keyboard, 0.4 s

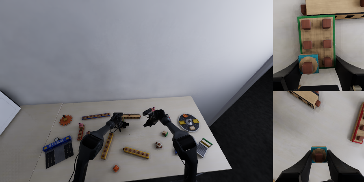R 134 884 473, -16 97 19, 82 2 57, 30. L -122 948 477, 1 97 25, 100 -1 0, 63. Camera 971, 2 72 69, 100 -2 0

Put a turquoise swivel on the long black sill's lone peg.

R> r2 x12 L> x13
